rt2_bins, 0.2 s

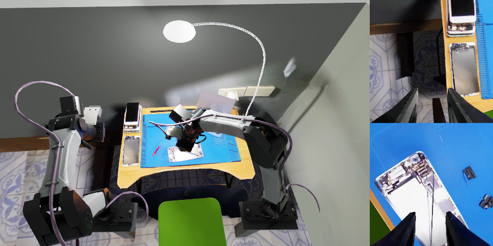R 264 21 52, 7 20 -98, 94 -35 -1, 30. L 252 350 177, 45 -3 -89, -1 -100 2, 30. Camera -179 45 891, 56 -3 -83, -2 -100 3

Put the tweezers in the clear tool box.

0 128 128 122 128 128 128 168 128 128 128 128 128 128 169
